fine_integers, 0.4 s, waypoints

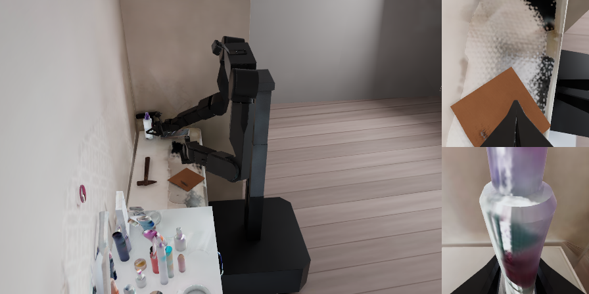R 598 -358 54, 98 0 -20, 0 -100 -2, 33. L 358 23 84, 8 -49 -87, -99 -17 0, 0. Base. Camera 347 1659 1292, -8 -82 -56, -100 9 0
59763,-35765,5413,-24220,156,-19790,3288,35826,2322,8402,21042,-17775,5583,0,0,0,0

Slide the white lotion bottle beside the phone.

59906,-36589,5372,-24406,-60,-19746,1016,35898,2352,8426,21042,-17775,5583,0,0,0,-1
